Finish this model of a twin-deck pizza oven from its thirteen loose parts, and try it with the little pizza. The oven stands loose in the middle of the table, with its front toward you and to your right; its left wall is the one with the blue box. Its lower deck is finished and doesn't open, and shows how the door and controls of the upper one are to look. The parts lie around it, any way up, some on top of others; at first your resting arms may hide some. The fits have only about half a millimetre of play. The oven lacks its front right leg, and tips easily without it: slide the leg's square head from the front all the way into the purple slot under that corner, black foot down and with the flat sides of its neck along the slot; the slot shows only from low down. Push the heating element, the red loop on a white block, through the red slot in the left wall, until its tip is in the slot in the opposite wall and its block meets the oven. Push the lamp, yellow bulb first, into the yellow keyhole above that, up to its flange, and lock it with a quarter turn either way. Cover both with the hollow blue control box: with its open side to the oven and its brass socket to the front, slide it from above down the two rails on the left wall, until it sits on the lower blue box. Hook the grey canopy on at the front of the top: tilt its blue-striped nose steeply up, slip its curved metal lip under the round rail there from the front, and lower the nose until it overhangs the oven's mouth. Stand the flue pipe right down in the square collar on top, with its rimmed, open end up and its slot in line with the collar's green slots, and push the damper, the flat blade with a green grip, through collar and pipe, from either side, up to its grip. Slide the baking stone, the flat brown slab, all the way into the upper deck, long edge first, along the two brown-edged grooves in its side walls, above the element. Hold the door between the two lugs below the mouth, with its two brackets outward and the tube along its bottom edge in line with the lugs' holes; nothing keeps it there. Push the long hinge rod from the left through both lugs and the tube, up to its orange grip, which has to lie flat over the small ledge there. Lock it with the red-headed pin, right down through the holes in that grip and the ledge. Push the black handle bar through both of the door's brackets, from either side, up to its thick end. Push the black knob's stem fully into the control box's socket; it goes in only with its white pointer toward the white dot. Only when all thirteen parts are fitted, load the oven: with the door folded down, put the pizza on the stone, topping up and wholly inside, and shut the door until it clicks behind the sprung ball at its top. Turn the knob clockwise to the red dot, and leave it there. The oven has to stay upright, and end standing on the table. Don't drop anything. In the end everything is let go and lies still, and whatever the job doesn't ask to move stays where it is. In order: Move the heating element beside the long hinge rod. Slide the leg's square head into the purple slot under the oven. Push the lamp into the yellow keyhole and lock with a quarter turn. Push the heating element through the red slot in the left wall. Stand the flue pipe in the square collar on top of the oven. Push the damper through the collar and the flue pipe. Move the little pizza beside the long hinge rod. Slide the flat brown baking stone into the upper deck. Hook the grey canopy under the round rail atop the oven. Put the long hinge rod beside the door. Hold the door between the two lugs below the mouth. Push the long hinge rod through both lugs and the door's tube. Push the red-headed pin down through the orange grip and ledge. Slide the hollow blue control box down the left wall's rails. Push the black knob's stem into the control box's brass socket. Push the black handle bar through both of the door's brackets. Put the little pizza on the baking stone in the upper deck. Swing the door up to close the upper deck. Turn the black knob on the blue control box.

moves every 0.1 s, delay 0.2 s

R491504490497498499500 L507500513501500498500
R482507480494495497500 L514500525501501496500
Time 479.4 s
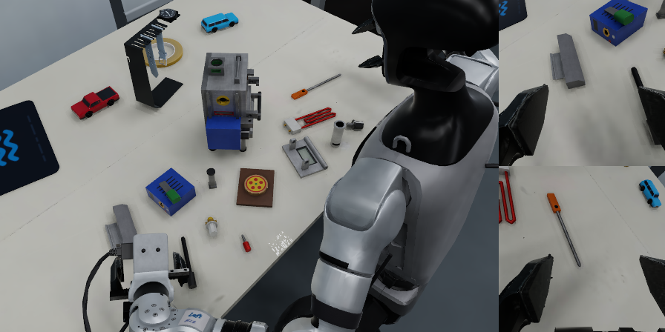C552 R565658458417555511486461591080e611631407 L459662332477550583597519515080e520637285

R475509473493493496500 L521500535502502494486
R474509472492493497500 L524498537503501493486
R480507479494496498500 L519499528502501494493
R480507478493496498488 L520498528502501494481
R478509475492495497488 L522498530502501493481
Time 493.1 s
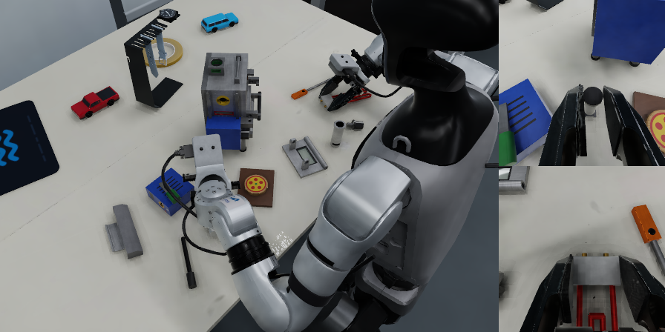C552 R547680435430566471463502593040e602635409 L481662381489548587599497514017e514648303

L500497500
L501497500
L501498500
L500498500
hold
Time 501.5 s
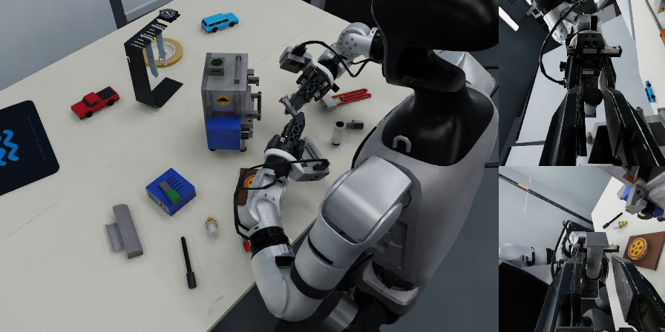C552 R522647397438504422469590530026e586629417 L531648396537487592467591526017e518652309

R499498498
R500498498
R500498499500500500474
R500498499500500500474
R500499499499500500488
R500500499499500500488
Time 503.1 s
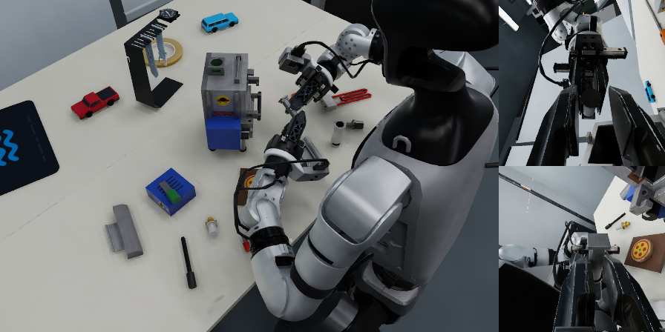C552 R522646396438503421468591528013e586630417 L531648396537487592467591526026e517652309

hold
L499500497
L498500495
L496501490
L494502486
R501504514505502502490 L493503481
R501507526509503503490 L492502479
R500512532513505504490 L490501482499497494500
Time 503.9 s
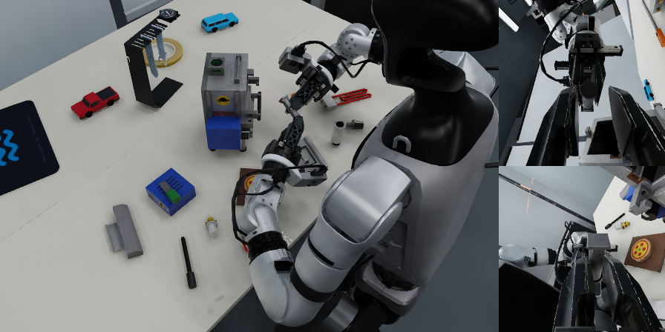C552 R522646397438503421468590529013e586629417 L529650392538488592467591526026e518651306

R499515529515506505490 L489499487497494490500
R497518525517508506490 L488499489496492486500
R496518524519509507490 L486500489495491485500
R495517523519510507490 L484501489494490483500
R493515522519511507490 L483501488494490482500
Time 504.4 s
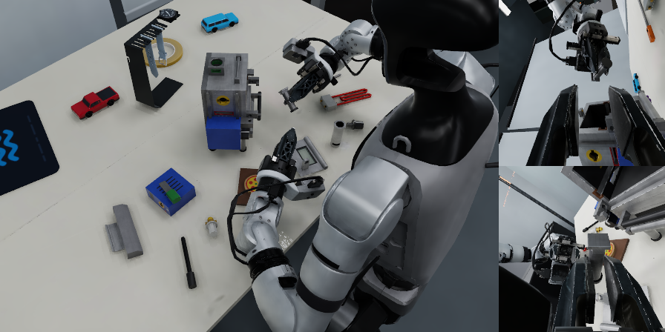C552 R522653408431514429465579550013e587629417 L525651386528488595477596519026e520649299

R493514520519511508490 L483501487494489482500
R492513517519511508490 L483502487493489482500
R491511516519511508490 L483503487493489481500
R491511515519511508490 L483503486494490481500
R491509515519512509490 L484504485494490481500
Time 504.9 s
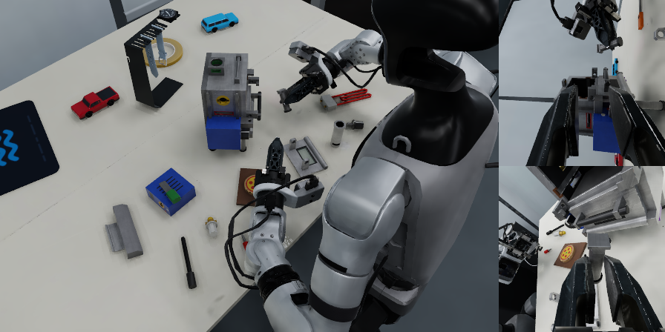C552 R520661416419524447469559574013e591632415 L518651382510493599501600507026e525647293

R492509514519512509490 L484505485493490481500
R492508513519512508490 L485505485493490481500
R491507512519512508490 L485505485493490481500
R491507510518513507490 L485506484493490480505
R491507509518513507490 L486506483494490480505
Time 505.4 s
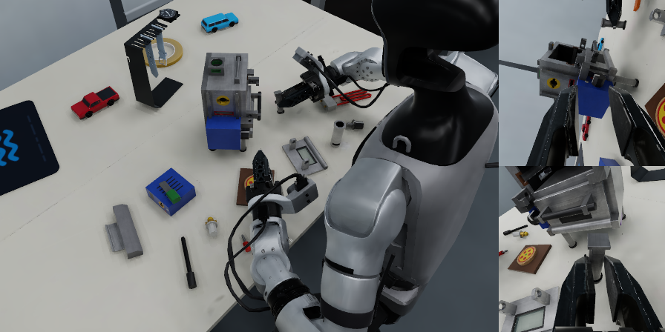C552 R517667421409526469479535591013e595637411 L510653376494503600529596499026e529644288

R490508508519513506490 L486506483494490480500
R488508506519513506490 L487507483494490480500
R485509500516510505490 L488507482494491480500
R483510494513508504490 L488507482494491480500
R485509496508505502490 L489507482494491480500
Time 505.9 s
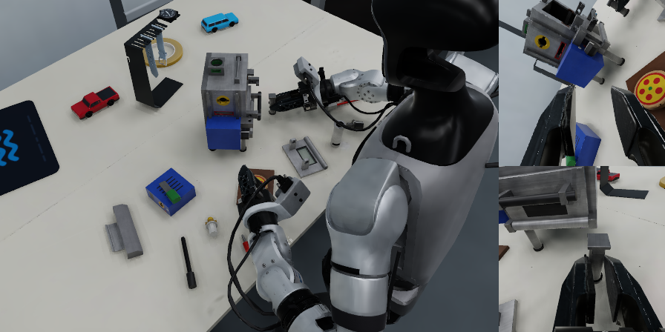C552 R513671424403523494496510599013e595642406 L503656370482515597555583497031e533641284

R488507498505502501490 L489508482494491480500
R492504500 L490508481494492479500
R494503499 L491508481495492479500
R496501498 L491508481495492479506
R497500497 L492508481495491479506
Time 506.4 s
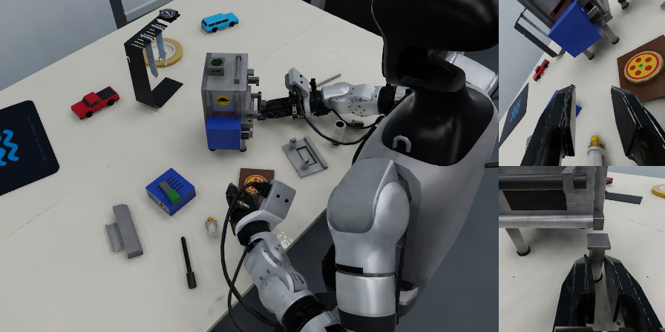C552 R508675424402522500500503600013e592645404 L497659363476530593578562500031e535637280

R498499497 L492508480496492479500
R498499497 L492508480496492479500
R498499497 L492508480497492479500
R498499497 L492509478496491479500
R498499497 L492508478497492479500
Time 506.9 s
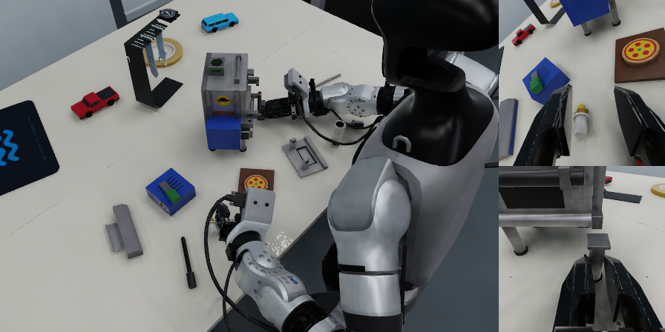C552 R508675424402522500500503600013e591646404 L492663355477541588593535508036e535633278

R498499498 L491508478498493480500
R499499499 L492506483498494486500
L493506484498495490500
L494506486498496492500
L494506486498497493500
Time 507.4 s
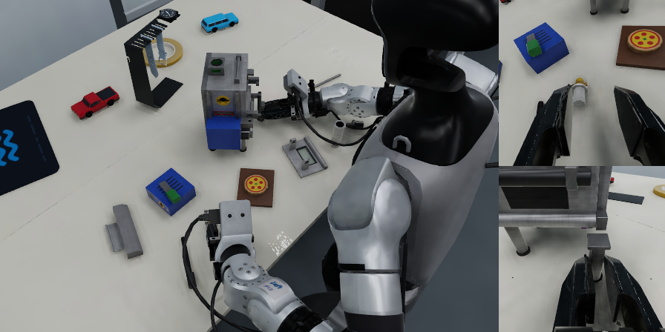C552 R508675423402521499500503600013e591646404 L489665349480547586598512516036e534631277

L494505487498497494500
L494504487498497494500
L494504487499497494500
L494505487498497494500
L495504489498498496500
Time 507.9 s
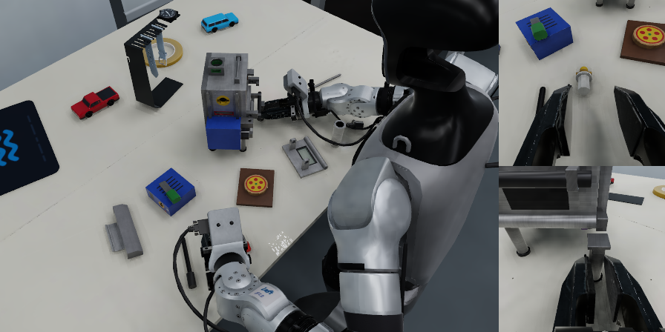C552 R508675423402521499500503600013e591646404 L487667346482549585598502519036e534631277

L496502492
L497501494
L498501495
L498501495
L498501495
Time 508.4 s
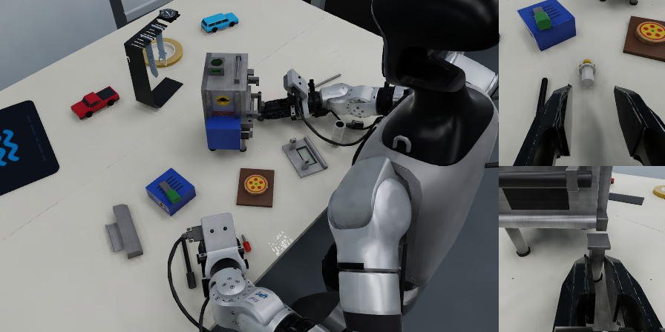C552 R508675423402521499500503600013e591646404 L486668344483550585598499520036e533630277

L498501496
L499501497
hold
hold
hold
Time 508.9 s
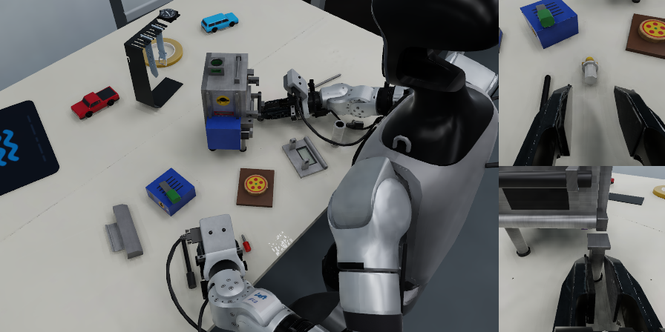C552 R508675423402521499500503600013e591646403 L485668343482551584598499521036e533630277

hold
R498502498500501500490
R497504497500502500490
R496503498
R496502500
R495502501
R494502502
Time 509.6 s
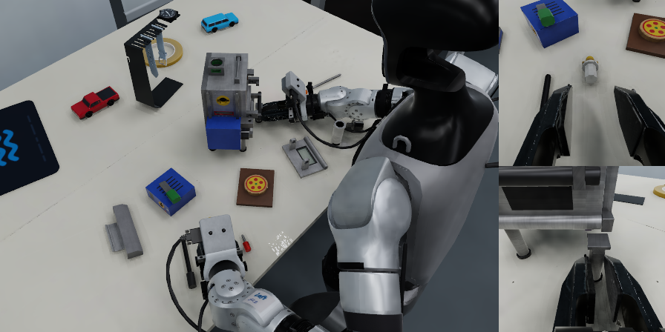C552 R506675422402521500501503600013e590646403 L485668343482551584598499521036e533630276

R495502502
R493500500
R495500501
R495500501
R495500501
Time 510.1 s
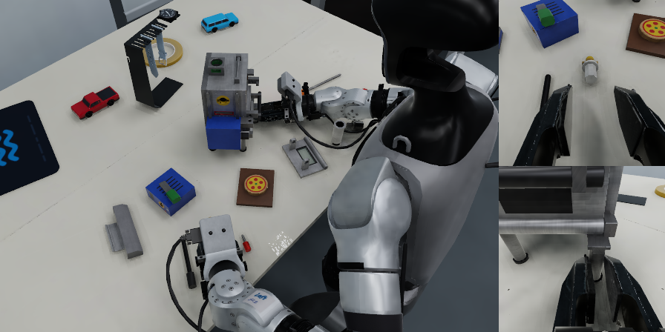C552 R504675422402521500501503600013e588647403 L485668343482551584598499521036e533630276

R496500502
R497500502
R498500501
hold
hold
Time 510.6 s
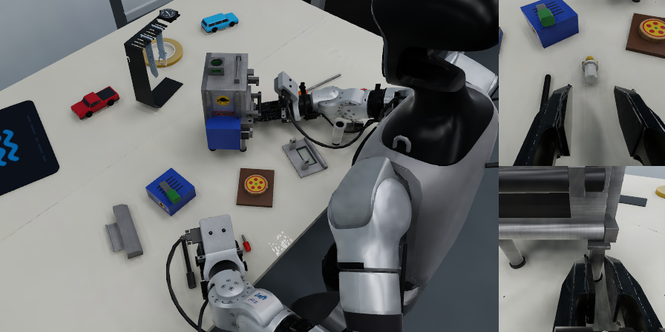C552 R502675422402521501501503600013e587647403 L485668343482551584598499521036e533630276

R498500501
R498500501
hold
R498500500
R497500500
R496500500
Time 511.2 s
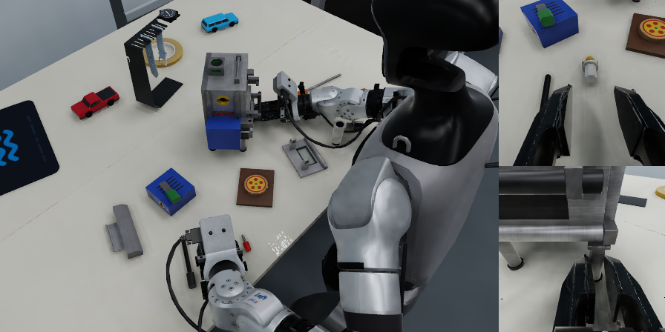C552 R502675422402521501501502600013e586647403 L485668343482551584598499521036e533630276

R494500500
R493500500
R493500500
R493500500
R495500500
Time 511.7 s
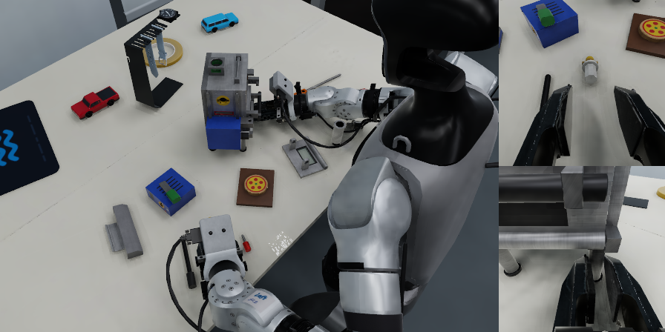C552 R499675422402521501501503600013e584647403 L485668343482551584598499521036e533630276

R496500500
R497500500
R497500500
R497500500
R500500500
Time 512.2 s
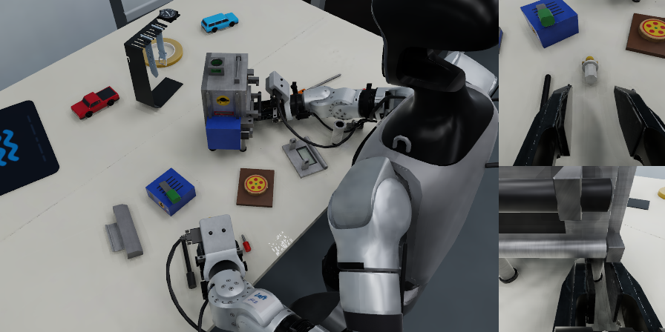C552 R498676423402521501501503600013e582647403 L485668343482551584598499521036e533630276

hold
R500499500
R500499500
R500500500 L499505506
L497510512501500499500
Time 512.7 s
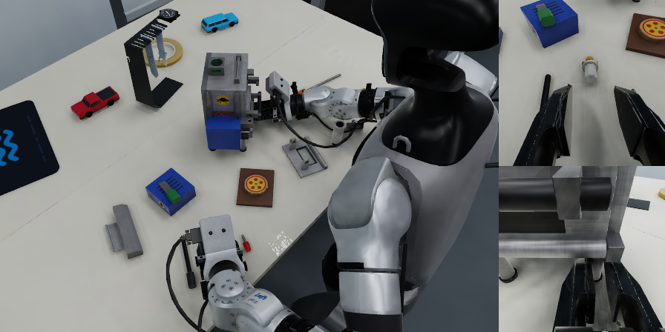C552 R498676423402521501501502600013e582647403 L485668343482551584598499521036e533630277

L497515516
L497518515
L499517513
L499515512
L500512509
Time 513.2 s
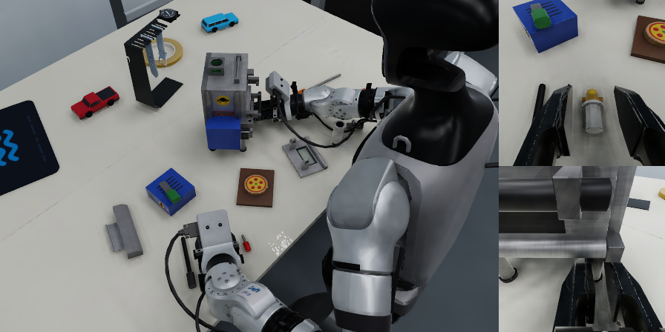C552 R498676423402521501501502600013e582647403 L484672349483550585598498521036e530634280

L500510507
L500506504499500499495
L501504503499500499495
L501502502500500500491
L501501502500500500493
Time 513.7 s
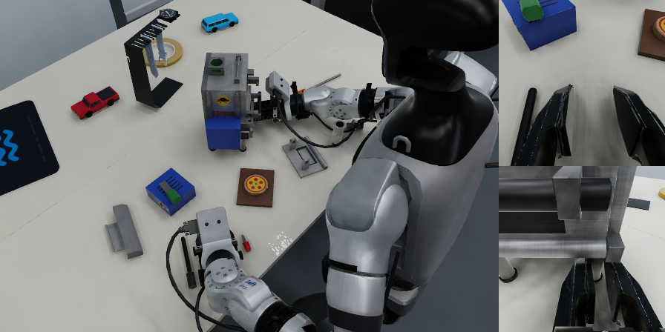C552 R498676423402521501501502600013e582647403 L483676351483551584598497521032e528637282

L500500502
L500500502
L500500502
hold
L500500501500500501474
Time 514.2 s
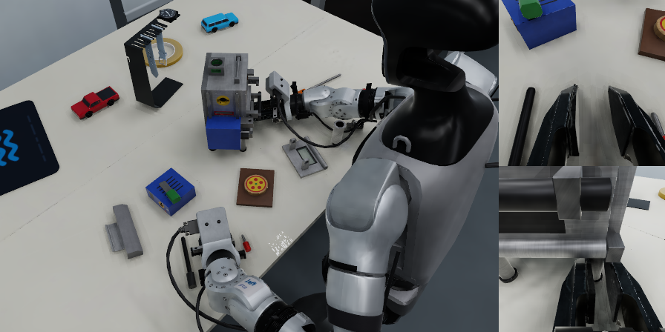C552 R498676423402521501501502600013e582647403 L484676352483551585598496522026e528637282

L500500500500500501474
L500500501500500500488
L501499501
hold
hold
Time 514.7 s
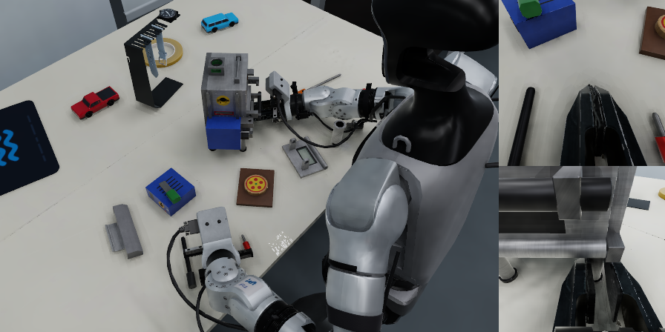C552 R498676423402521501501502600013e582647403 L483676352483551584598497522000e528638282

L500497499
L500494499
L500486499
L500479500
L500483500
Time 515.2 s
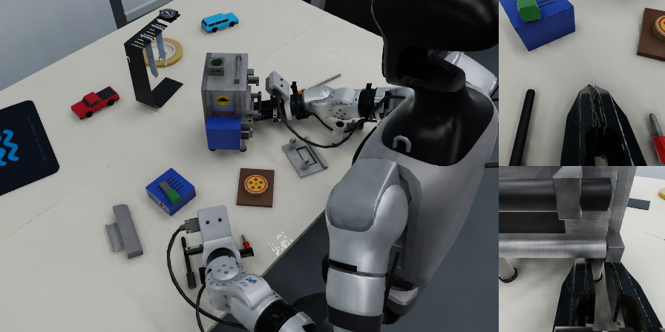C552 R498676423402521501501502600013e582647403 L484675352483552584598497521000e528637282

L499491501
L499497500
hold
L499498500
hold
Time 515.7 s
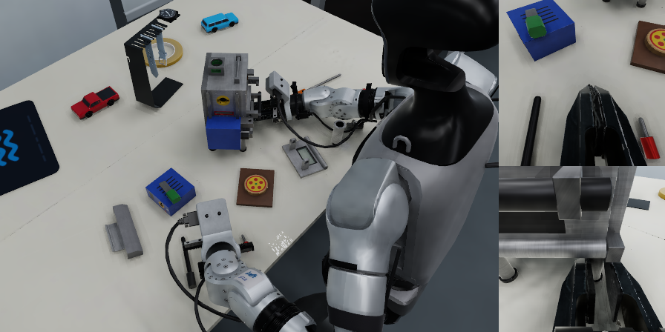C552 R498676423402521501501502600013e582647403 L484671352483551584598497521000e528635280

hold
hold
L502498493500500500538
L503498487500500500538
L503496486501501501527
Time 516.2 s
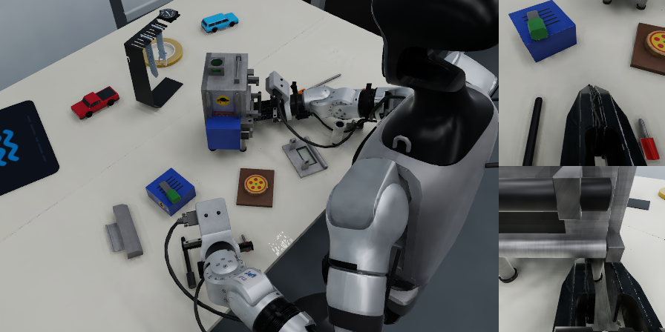C552 R498676423402521501501502600013e582647403 L483670351483551584598497522011e528634280

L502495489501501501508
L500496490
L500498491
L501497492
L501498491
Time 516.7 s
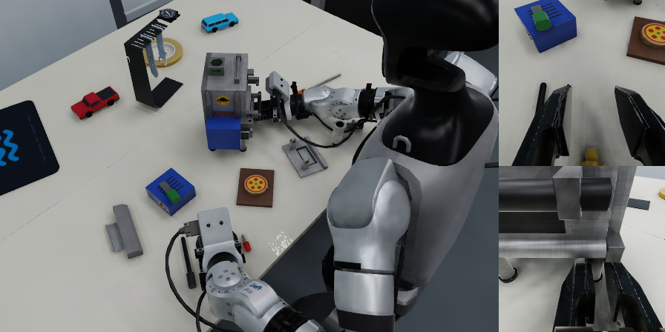C552 R498676423402521501501502600013e582647403 L485669346483551584598498521037e531631278

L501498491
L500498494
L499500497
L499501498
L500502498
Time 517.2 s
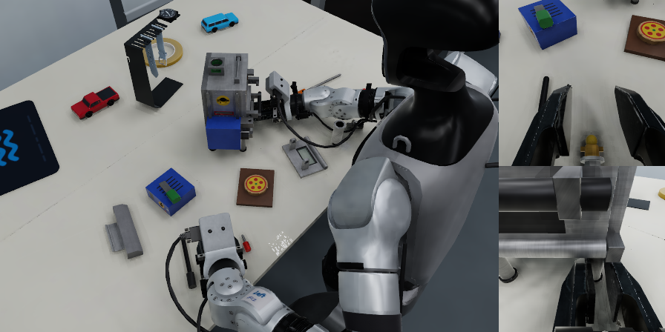C552 R498676423402521501501502600013e582647403 L486668344483551584598498520037e533630277

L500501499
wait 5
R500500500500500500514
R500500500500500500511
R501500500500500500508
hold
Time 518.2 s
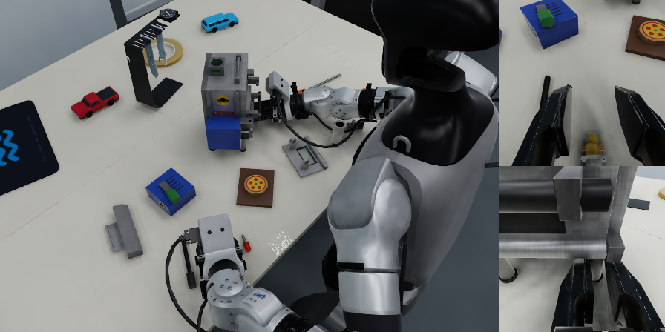C552 R498675422402521501501502600023e582647403 L485668343483551584598498521037e533630277

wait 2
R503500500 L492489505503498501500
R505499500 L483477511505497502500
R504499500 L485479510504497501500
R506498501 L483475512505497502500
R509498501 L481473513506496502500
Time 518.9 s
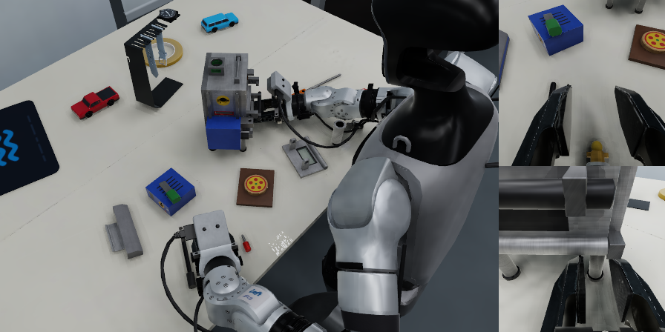C552 R499675422402521500501502600023e584647403 L482663345480547586597498524037e531630277

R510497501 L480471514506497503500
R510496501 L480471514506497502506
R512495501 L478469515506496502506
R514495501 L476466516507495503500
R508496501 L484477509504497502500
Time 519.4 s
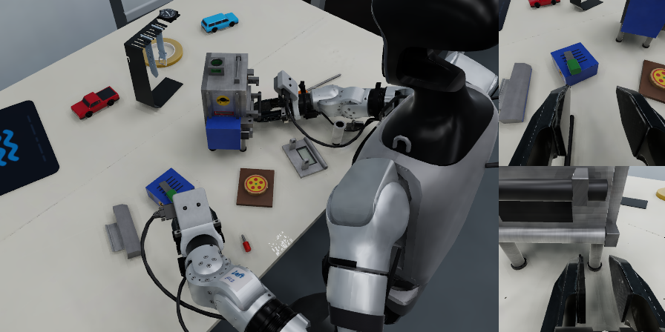C552 R504675422402522500500502600023e588646404 L474652351475539589596498528043e525631279

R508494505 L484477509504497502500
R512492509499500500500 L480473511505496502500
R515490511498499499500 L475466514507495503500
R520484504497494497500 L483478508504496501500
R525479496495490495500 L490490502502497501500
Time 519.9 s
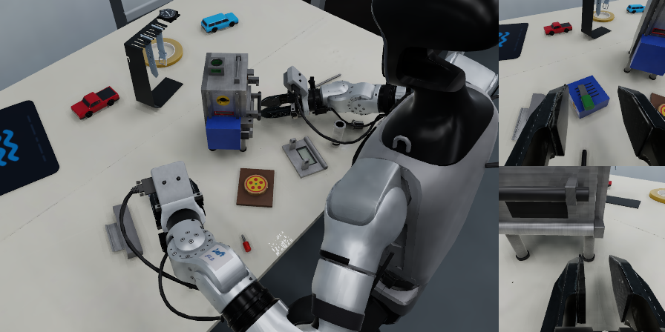C552 R509672424402522500500501600023e594643405 L466640356470530590595498533043e519631282

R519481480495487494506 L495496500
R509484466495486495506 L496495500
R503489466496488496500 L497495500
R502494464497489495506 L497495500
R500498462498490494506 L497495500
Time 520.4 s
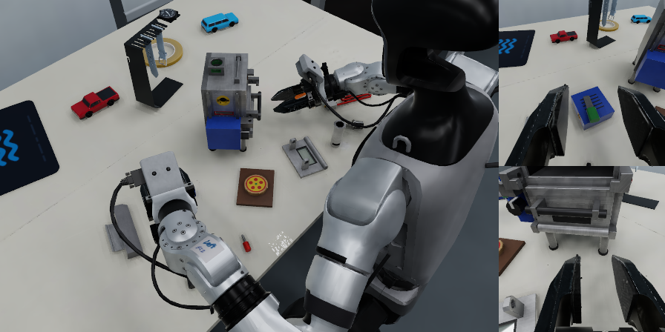C552 R516665416406529481482506598028e600637409 L464639357468530590594497535043e516631283

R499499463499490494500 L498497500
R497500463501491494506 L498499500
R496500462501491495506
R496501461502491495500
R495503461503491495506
